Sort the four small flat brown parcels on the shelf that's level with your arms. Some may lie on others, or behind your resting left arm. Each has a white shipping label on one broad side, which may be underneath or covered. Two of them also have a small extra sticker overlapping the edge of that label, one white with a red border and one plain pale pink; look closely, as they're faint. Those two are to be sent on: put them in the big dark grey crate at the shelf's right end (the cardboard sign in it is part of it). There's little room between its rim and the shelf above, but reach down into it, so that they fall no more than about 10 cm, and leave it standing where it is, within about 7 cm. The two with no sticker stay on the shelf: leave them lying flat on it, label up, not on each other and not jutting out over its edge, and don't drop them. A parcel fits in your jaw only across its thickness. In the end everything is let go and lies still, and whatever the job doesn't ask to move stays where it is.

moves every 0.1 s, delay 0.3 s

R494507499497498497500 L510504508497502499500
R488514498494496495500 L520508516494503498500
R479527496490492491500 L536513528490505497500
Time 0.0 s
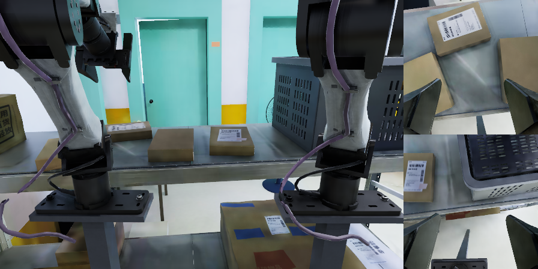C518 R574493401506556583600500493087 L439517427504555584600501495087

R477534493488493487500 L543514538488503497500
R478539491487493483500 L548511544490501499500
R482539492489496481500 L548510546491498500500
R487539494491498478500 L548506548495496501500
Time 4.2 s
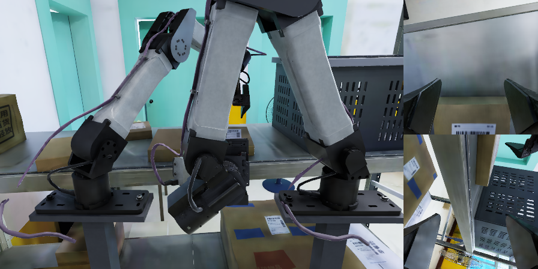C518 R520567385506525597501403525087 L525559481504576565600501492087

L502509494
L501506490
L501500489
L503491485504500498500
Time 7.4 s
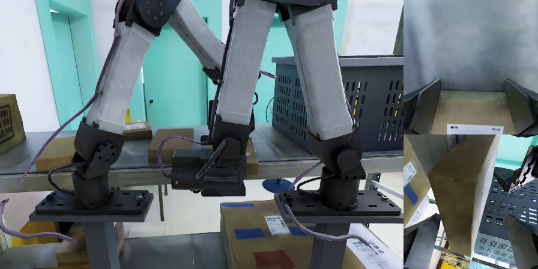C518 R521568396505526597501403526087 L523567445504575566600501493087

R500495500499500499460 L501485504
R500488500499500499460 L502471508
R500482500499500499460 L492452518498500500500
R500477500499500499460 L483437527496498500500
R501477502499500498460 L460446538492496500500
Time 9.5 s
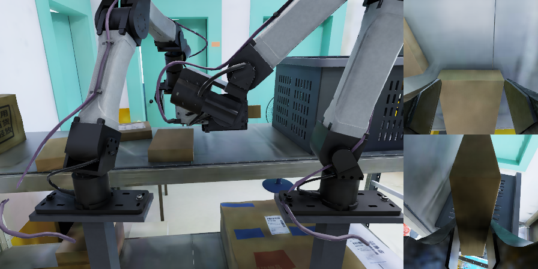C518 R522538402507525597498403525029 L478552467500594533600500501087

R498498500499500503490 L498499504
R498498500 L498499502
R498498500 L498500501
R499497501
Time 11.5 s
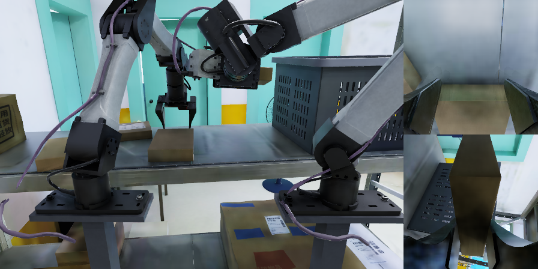C518 R530514412510519598508402518029 L477564467499595531600501500087

R538436533517506498490 L499496485504496500500
R543441532517508499490 L496491482505494499500
R549449531516510499490 L490487476505489499500
R551455531516511499490 L487488473505485499500
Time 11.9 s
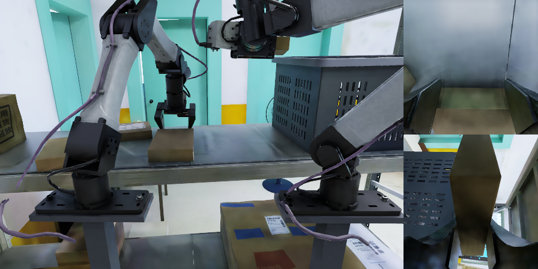C518 R544496422521508597506400507029 L476570463499596528600501500087

R553464533513511499490 L484488472506483500500
R553471535511511499490 L482489473506481501500
R555478535509510501490 L482489473506480501500
R557483536508510503490 L483490472506479502500
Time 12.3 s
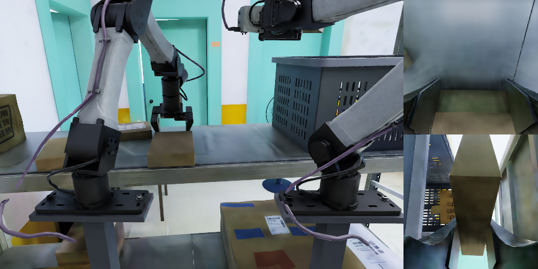C518 R567486430544499590504400497029 L474571454498596527600500508087

R558493535506509506490 L484491471506479502500
R558502535504508509490 L485492470506480502500
R555516533500507512490 L488492476506482502500
R553529533495507515490 L491493481506485502500
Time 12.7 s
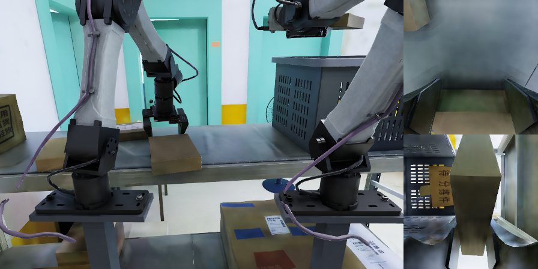C518 R590484438564500577503400498028 L470571444493596526597500525087

R547546531491505518490 L494492490506489502500
R544558529488504520490 L496493495505493502500
R536569526485503522490 L496493498505496502500
R531575525484502523490 L497493499505497502500
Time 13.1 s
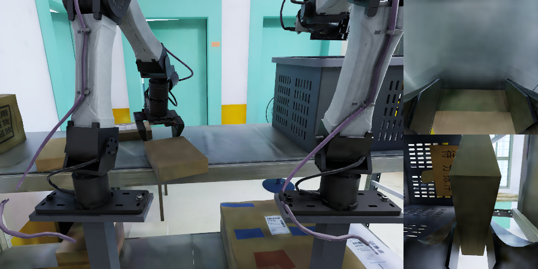C518 R612489444577511563514401501028 L467570436489596525592501539087

R525579523485501523490 L497493498504498502500
R521582521485500523490 L497492498504498502500
R516575519487500521490 L497493499504498502500
R511567518490500519490 L498496500503499502500
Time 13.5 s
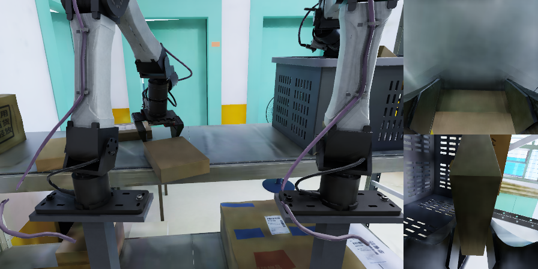C518 R625508449577538551535408516028 L466570435488596526591501542087

R506551516494499515490
R504540515497498512490
R502526513499498508540
R501516512501498505540
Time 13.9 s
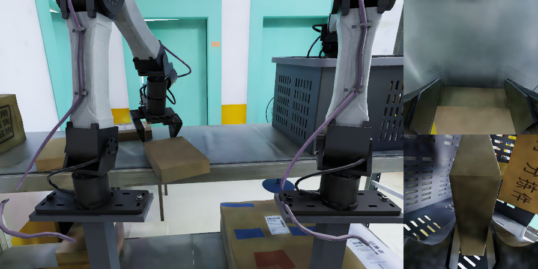C518 R631529452570560539553420529028 L465569435485595529590501544087

R500511511502498504539
R499512510502497503508
R499513510501497503500
R499514510501497503500
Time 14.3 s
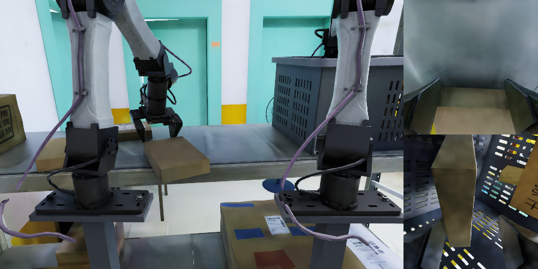C518 R632534452567565536558424531067 L465569435485594529590501544087

R499513509501497503500
R500509507
R501502506
R502498504
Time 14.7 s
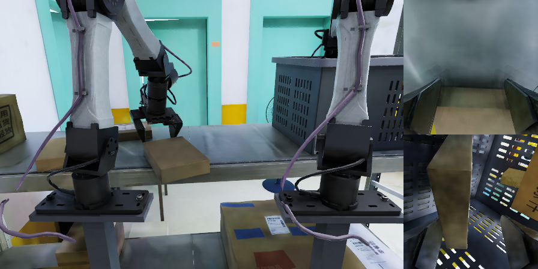C518 R632536453565567537559426532073 L465569435485594529590501544087

R502498503
R501499502
hold
hold
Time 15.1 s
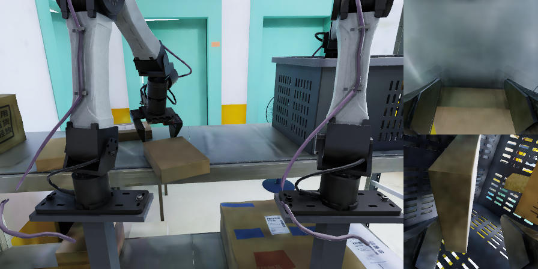C518 R631538454563568538560426532073 L465569435485594529590501544087

hold
hold
R500501499
R500502498
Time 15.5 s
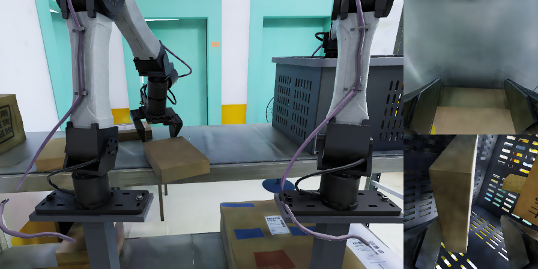C518 R632537455563567540559426531073 L465569435485594529590501544087

R500501498
R500501499
R500501499
R500501499
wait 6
R493492494
R486483490
R479474485
R474464479
R469446478510503500500
R468436477520505501500
R470433478532507503500
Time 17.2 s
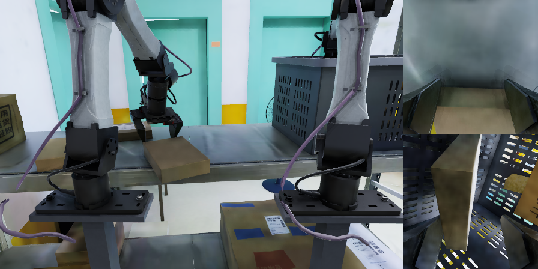C518 R630536454562568539560427533073 L465569435485594529590501544087

R472437480539507506500
R471441487546506508500
R469440494551504510500
R462441497554501512500
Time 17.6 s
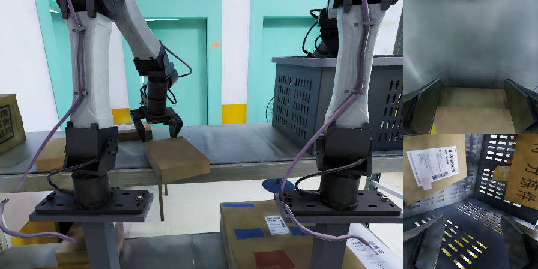C518 R622520449563560549561422517073 L465569435485594529590501544087

R456440497556498513500
R445445493554495515500
R437449490552493517500
R429458486546491521500
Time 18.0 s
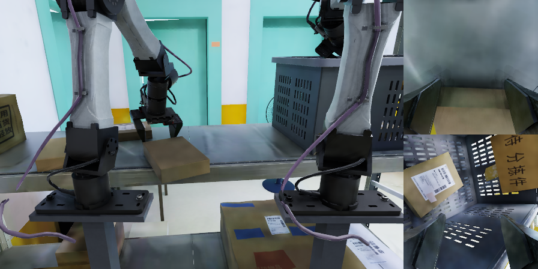C518 R613507444564540565566427480073 L465569435485594529590501544087

R427466483540491523500
R428477478532491525500
R428488476526490527500
R434497472519491529500
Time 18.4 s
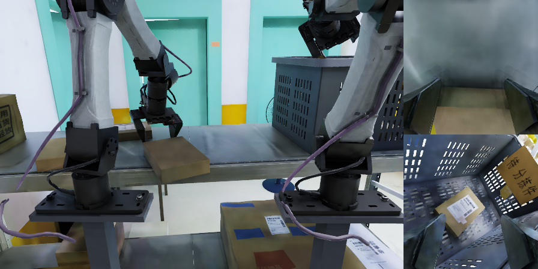C518 R593497441553517583578452461073 L465569435485594529590501544087

R437502470515491531500
R440512467509491532500
R443524466503491532500
R448534465498492532500
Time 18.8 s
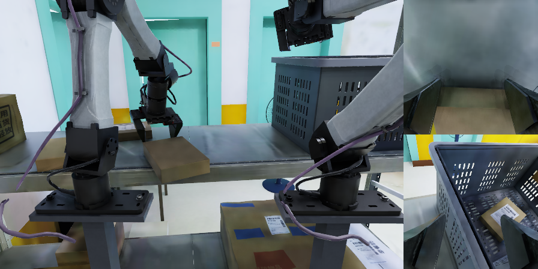C518 R566493435534508594593481467073 L465569435485594529590501544087

R452540465496492532500
R456544464494493532500
R458545464493493532500
R459545464492494532500
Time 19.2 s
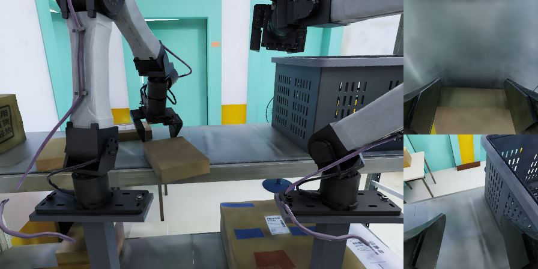C518 R543497425515511598598511484073 L465569435485594529590501544087

R460544465491494531500
R462544464490495531500
R463544464489496531500
R464544463488496532500
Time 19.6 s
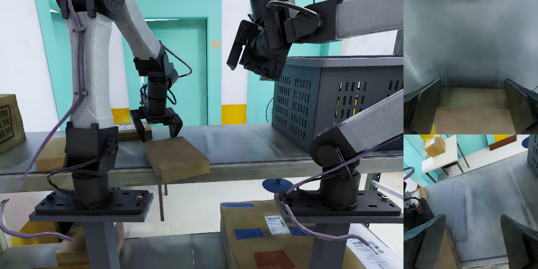C518 R526510414495521598593538496073 L465569435485594529590501544087

R464546463486497531500
R465544463485497531514
R463540463484498534514
R463537464482499536508
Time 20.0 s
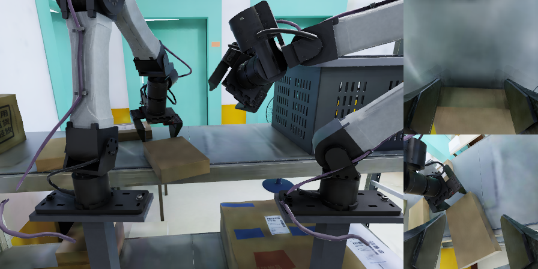C518 R512524402477529593579561501073 L465569435485594529590501544087

R462535464480500538500
R463532469479500539500
R463530471477499539500
R468525481478498537500
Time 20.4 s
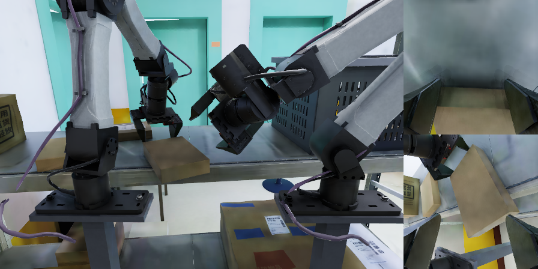C518 R501542389463538585564576494086 L465569435485594529590501544087

R468516487479497536500
R468507500484497531500
R466499510489498526500
R464492516494498521500
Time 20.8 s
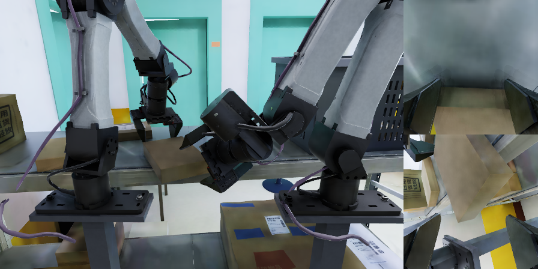C518 R494559383454545577547586478086 L465569435485594529590501544087

R464489518497497517500
R461486518500495514500
R462486519501495511500
R472487510501495508500
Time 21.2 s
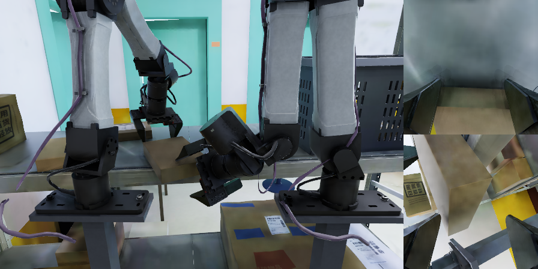C518 R490567387450547573534588467086 L465569435485594529590501544087

R481488502501495506500
R489490497501495505500
R492493497500496504500
R494494498500497503500
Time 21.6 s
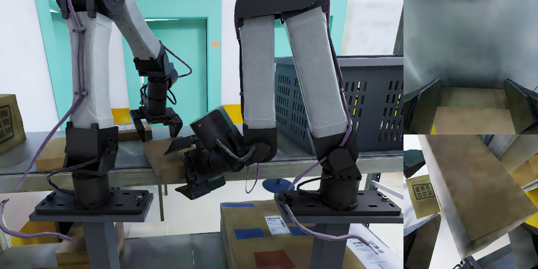C518 R482566394446543572527590467086 L465569435485594529590501544087

R495493498500498503500
R496494499
R496494500
R497495500
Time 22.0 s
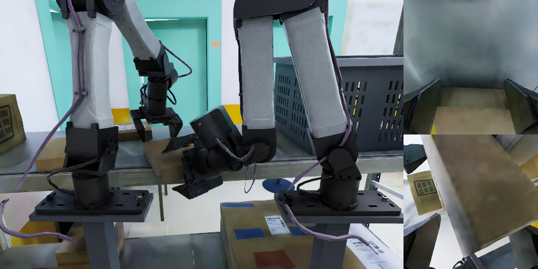C518 R481565393443542571527591467086 L465569435485594529590501544087

R498496500
R498496501
R499497501
R499497501
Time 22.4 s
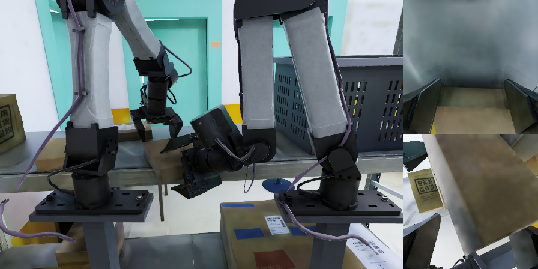C518 R480565393442542570526591468086 L465569435485594529590501544087

R499497501
R499497500
R499497500
R499498500
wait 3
R500491500500500500460 L499486504
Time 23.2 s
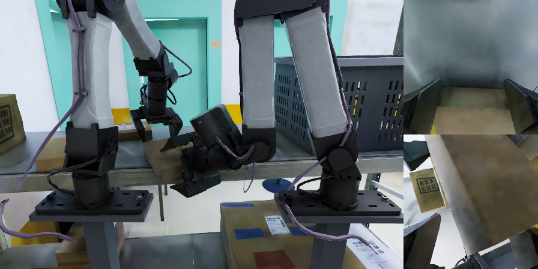C518 R480564393442541570525591468086 L465569435485594529590501544087

R500481500500500500460 L497471507
R500475500500500499460 L484452513499500499500
R502478500499500496460 L472438515
R504490501498500492460 L447446515497500500500
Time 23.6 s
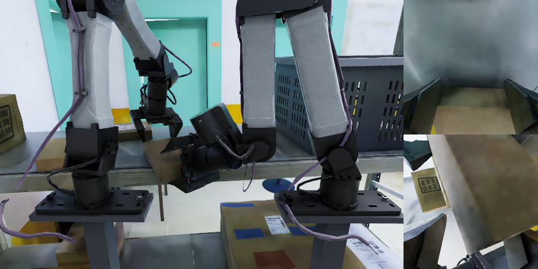C518 R479562393441539570523592468059 L465568435485594529590501544087

R505499502497500489465 L430459510494502501500
R503501505498500490466 L421475507493505500500
R500499506498500491466 L420486507493507500500
R500489504499499493490 L422498508494509499500
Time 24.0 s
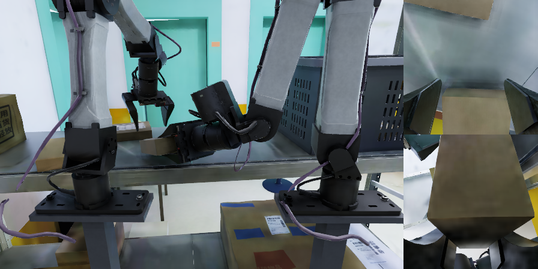C518 R478549394439535571518594470035 L456555443485594529589499546087

R501479502499499494490 L424503509495511499500
R504468504508496485490 L424503511499512499500
R506465507517493475490 L423503513501512499500
R509475510525491463490 L424503514503512500500
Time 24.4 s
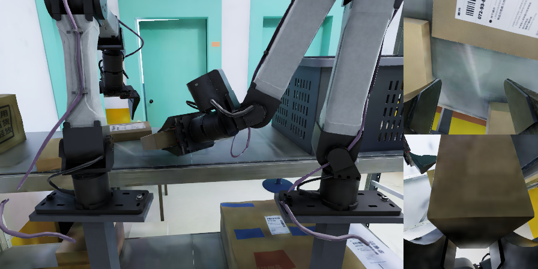C518 R478545395440538571522592469035 L428551447485596524588502548087

R513488512530490456490 L425504515505512500500
R517499515532490451490 L439504512505511501500
R519501518534491450490 L452502510505510501500
R518496520535491451490 L473498509505508501500
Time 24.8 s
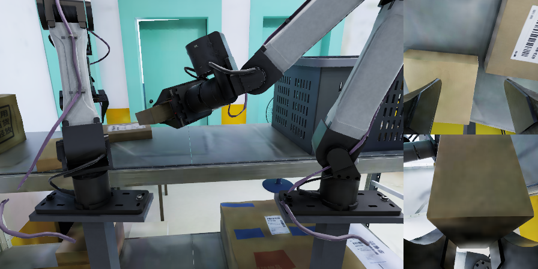C518 R476529396440534572536592487035 L402555450487596524590501543087

R516490521536490453490 L486495510505506501500
R516489522536490453490 L493493509504505501500
R516489522535491453490 L493493509504503501500
R515489522535491452490 L492493509504502501500
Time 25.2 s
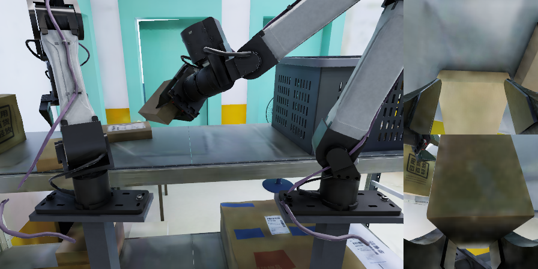C518 R477529399445535576571567521035 L389558450489596526593501537087

R514489523535492452490 L492493509504501501500
R513490523534492451490 L493495506503501501500
R512490523534492452490 L495498503
R510486523533492453490 L497500501
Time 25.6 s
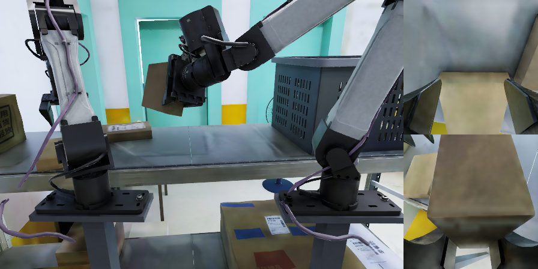C518 R479526402448531580586522547035 L389557451490595528594500535087

R508482524534492455490 L498500502
R506479524534493455490 L499500502
R506479523533493456490
R505478522533493456490
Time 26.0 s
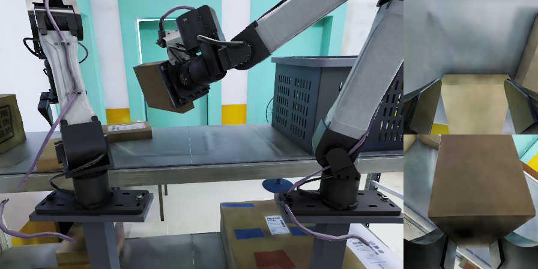C518 R483527406452529583575466556035 L387556452490595529594500534087

R505477522533494456490
R505478521531495457490
R505481519530495457490
R504484516525497464490
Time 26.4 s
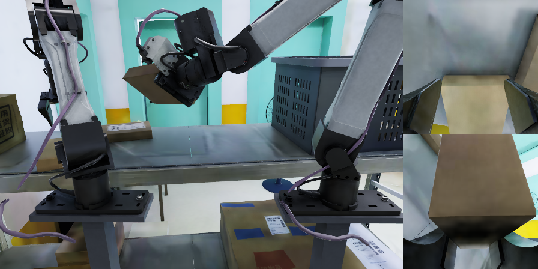C518 R485525411454525585543422546035 L387556452489595530594500534087

R503488513521498470490
R502494509514500480490
R502498506509501488490
R503501504505502494490
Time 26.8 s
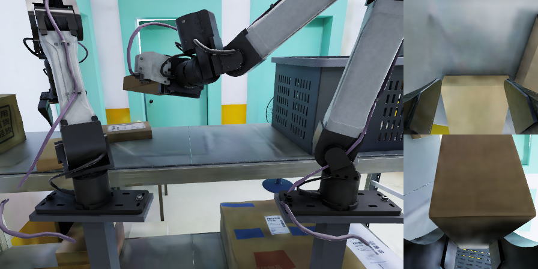C518 R487520416455519587505403524035 L387556453489595530594500534087

R503502504503503497490
R503504504502503499490
R503504504501503500490
R503505503
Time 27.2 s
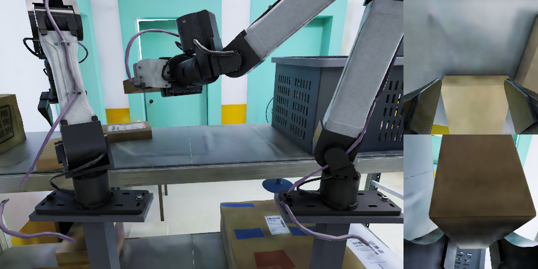C518 R488518418455517588492402516035 L387556453489595530594500534087

R503504501
R502504500
R501503500
hold
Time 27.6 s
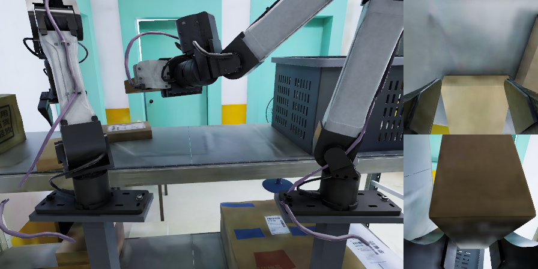C518 R488519418457516589492401514035 L387556453489595530594500534087

hold
hold
hold
R507507507500500499490 L500509499500500500480
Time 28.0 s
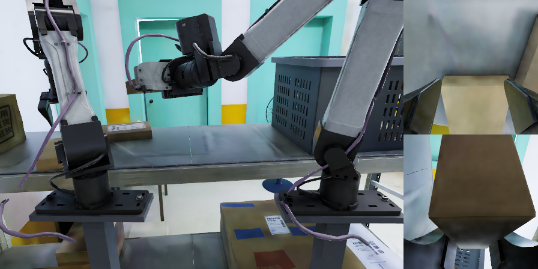C518 R488519419458516589492401514035 L387556453489595530594500534087

R515513514499499498490 L500518499500500500480
R527524525498499496490 L501526499500500500488
R531529531498496496490 L502532496
R532531533498493497490 L502529496
R529530532498490498490 L502525497
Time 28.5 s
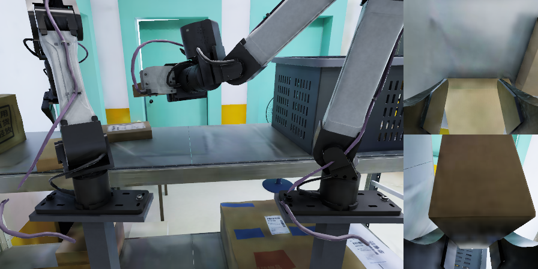C518 R493523422462518591491402516035 L386557454488594532594500534068

R525531530498488499490 L503517494
R523532529499487499490 L505512489
R517532524499487500490 L506509485
R513530521501486501490 L506503484
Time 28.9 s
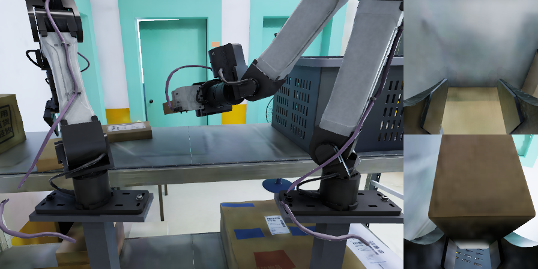C518 R511536434468526591485404522035 L387564453489594531594500534068

R500521514503486503490 L504497480500497500500
R492513509505487504490 L501491476502494501500
R484504503506489505490 L499486470503489502500
R483506499504490504490 L499486463502485502500
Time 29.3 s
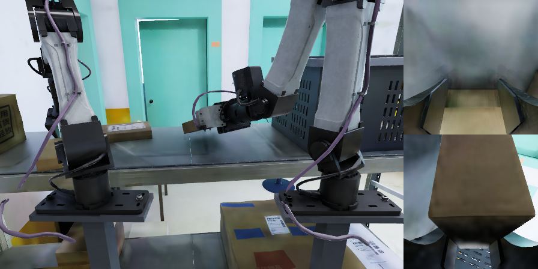C518 R525552443468534589480406529035 L389570450491596528594499534068

R484503497503492503540 L500488461502482502500
R486501497502492502540 L501490461502481502500
R488501496501493501540 L502491460501481503500
R489504496500494501515 L502491461501480503500
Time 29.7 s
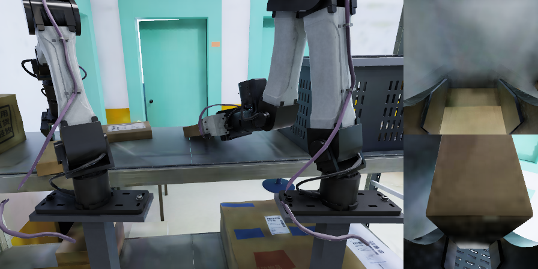C518 R525557445464530588482405525037 L390570441489595528591498542068

R490505496499494500511 L504492461501480504500
R490505496499494500505 L505493462500480504500
R490504496499494500500 L505493467500483503500
R490504496499494500500 L503493473500486503500
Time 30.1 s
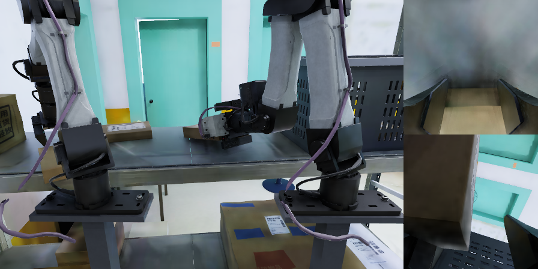C518 R525557445463527589483404522084 L391570430485595526582497557068

R490504496498494500500 L501494481500490503500
R491504495498494500500 L501494486500493503500
R492504496498495499500 L500494489500495503500
R494504497498496499500 L500494490499496503500
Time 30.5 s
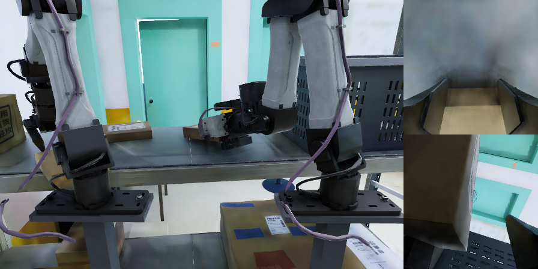C518 R524557445462527589483404522086 L393570422481595524574498568068

R496503498 L500494490499496503500
R497503498 L501494490499497502500
R499503499 L501495491499498502500
R500503499 L500496494
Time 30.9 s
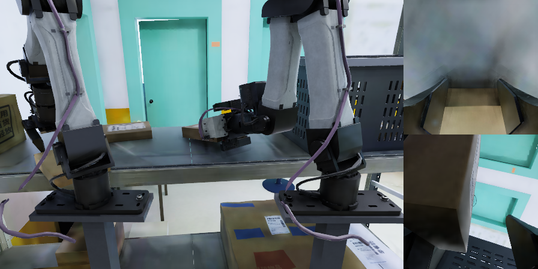C518 R523557445459527587483404522086 L393570421480595524572498570068

R500503499 L500499496
R501502500 L501501497
L502501497
L502501498
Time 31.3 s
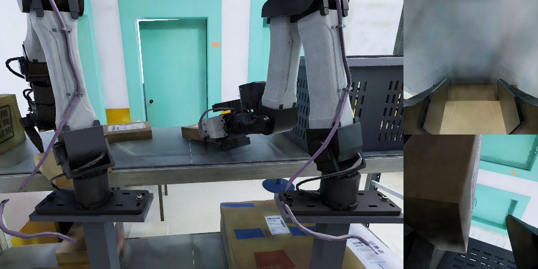C518 R522557444458528586482404522086 L393568420477594524570500571068

R501498501 L502501498
R501498501 L502501498
R501497501
R501497501
